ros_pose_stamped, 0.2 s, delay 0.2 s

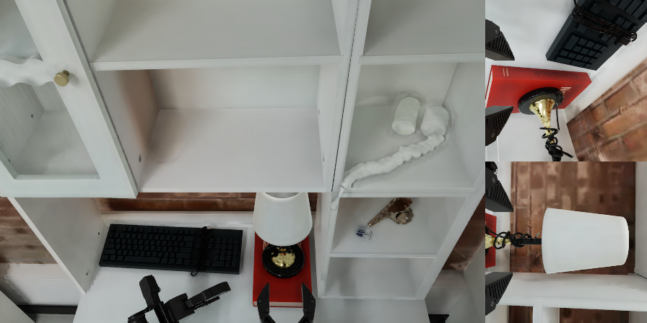R 497 -7 220, 100 2 -3, 2 -100 0, 79. L 534 166 104, 59 -67 -46, 0 -56 83, 60. Camera 6 10 1239, 66 8 -75, 5 -100 -6
right_pose: {position: {x: 0.4969, y: -0.0074, z: 0.2201}, orientation: {x: -0.719, y: -0.006, z: -0.695, w: 0.005}}
right_gripper: {position: 0.0789}
left_pose: {position: {x: 0.5339, y: 0.1665, z: 0.1038}, orientation: {x: 0.841, y: 0.144, z: 0.272, w: 0.445}}
left_gripper: {position: 0.0600}

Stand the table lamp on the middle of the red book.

finished: true
